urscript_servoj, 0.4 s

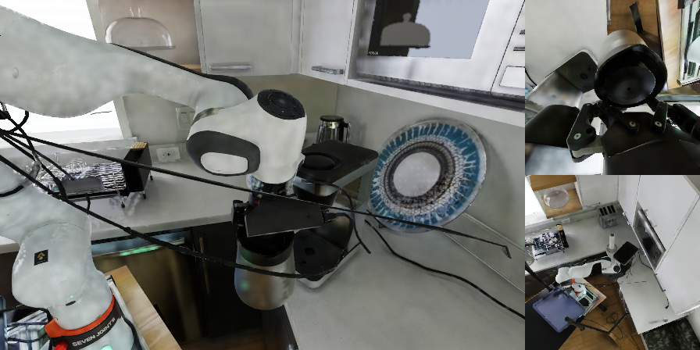R joints -13 -24 -26 -138 15 113 -103, 367 -207 219, 20 34 -92, -85 53 1, 85. Camera 26 -571 601, 61 66 -44, 72 -69 -2
servoj([-0.2323, -0.4273, -0.4616, -2.4136, 0.2646, 1.9743, -1.7992])
rq_move(5)

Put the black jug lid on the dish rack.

servoj([-0.2327, -0.5588, -0.3395, -2.5367, 0.2473, 2.0204, -1.6528])
rq_move(119)
